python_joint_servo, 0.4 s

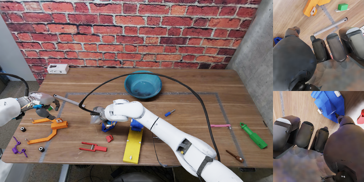R joints -11 -3 -58 -74 -78 34 36, 513 203 63, 24 -11 -96, -42 -91 0, 35, tips -21 -134 248, -18 -177 249, -3 -137 150, 18 -140 143, 34 -151 127. L joints 78 66 -28 -112 26 -8 -35, 490 419 200, -1 0 -100, 100 10 -1, 35, tips -47 144 238, -46 186 238, -19 146 142, 0 150 131, 19 159 122. Camera 41 8 890, 66 1 -75, 2 -100 0
right.servo_j([-0.188, -0.048, -1.016, -1.291, -1.356, 0.592, 0.628])
right.gripper.move(0.035)
right.move_thumb(-0.021, -0.134, 0.248)
right.move_index(-0.018, -0.177, 0.249)
right.move_middle(-0.003, -0.137, 0.150)
right.move_ring(0.018, -0.140, 0.143)
right.move_little(0.034, -0.151, 0.127)
left.servo_j([1.360, 1.152, -0.488, -1.962, 0.460, -0.137, -0.619])
left.gripper.move(0.035)
left.move_thumb(-0.047, 0.144, 0.238)
left.move_index(-0.046, 0.186, 0.238)
left.move_middle(-0.019, 0.146, 0.142)
left.move_ring(0.000, 0.150, 0.131)
left.move_little(0.019, 0.159, 0.122)

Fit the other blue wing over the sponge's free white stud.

right.servo_j([-0.178, -0.047, -1.021, -1.259, -1.366, 0.596, 0.594])
right.gripper.move(0.038)
left.servo_j([1.357, 1.150, -0.488, -1.964, 0.461, -0.133, -0.619])
left.gripper.move(0.037)
left.move_index(-0.045, 0.185, 0.237)
